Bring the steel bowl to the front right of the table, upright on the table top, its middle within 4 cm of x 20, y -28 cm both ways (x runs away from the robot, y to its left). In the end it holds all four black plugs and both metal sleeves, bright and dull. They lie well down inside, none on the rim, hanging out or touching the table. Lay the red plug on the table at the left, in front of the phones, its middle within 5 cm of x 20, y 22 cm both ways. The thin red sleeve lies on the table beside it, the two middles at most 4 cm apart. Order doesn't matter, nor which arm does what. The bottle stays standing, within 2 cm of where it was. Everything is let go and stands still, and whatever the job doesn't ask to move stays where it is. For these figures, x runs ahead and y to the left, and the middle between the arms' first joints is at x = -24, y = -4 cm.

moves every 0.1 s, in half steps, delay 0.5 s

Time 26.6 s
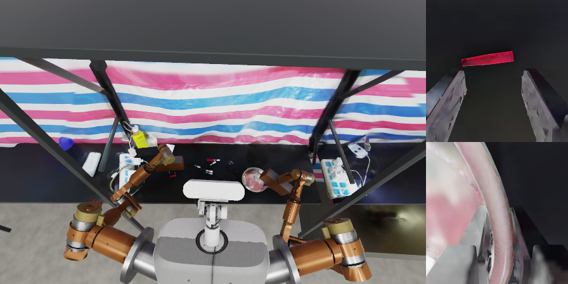C556 R571812376471594518579534449008e583792298 L439808401501600503600499507030e383777351

R500510500e488498495
R500528500e467494482
R500532498e463494480
R498518498e481496489
R498504500
hold
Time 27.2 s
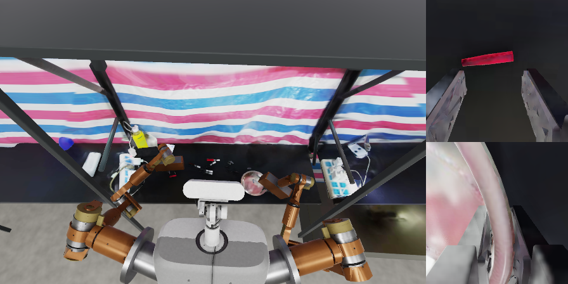C556 R572812376471594518579534449008e582792294 L439808401501600503600499507030e383777351

hold
hold
R500500500500500500522
R500500500500500500522
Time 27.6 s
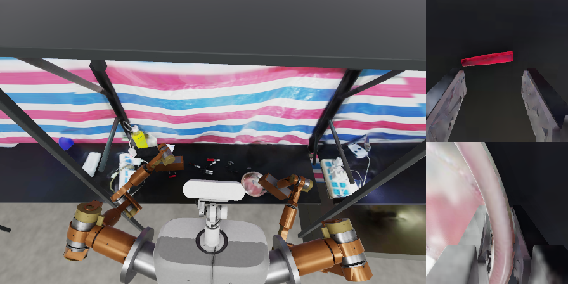C556 R572817376471594518579534448008e577791292 L439808401501600503600499507030e383777351

R504474498500500500509e535506514
R508448494e546508529
R503434514503486490514
R488428535505474484514
R490454529503482490500
